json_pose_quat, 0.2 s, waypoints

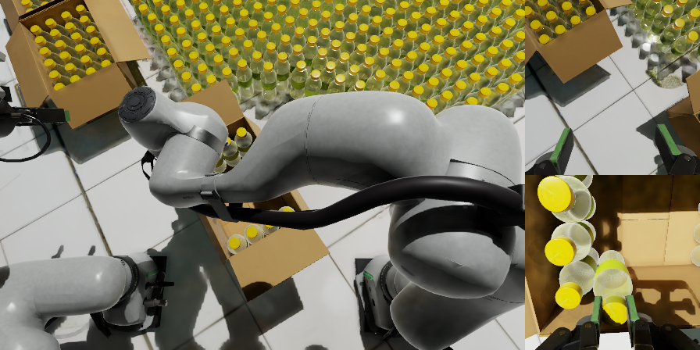R 286 169 198, -2 -2 -100, -86 -50 3, 30. L 349 446 403, 48 1 -88, 1 -100 0, 91. Camera 59 -45 929, 28 4 -96, 1 -100 -4
{"right": {"position": [0.286, 0.169, 0.198], "rotation": [0.014, 0.867, -0.499, -0.005], "gripper": 0.030}, "left": {"position": [0.349, 0.446, 0.403], "rotation": [0.002, -0.968, -0.005, -0.249], "gripper": 0.091}}

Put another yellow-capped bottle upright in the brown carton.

{"right": {"position": [0.286, 0.169, 0.170], "rotation": [-0.001, 0.867, -0.499, 0.000], "gripper": 0.000}}
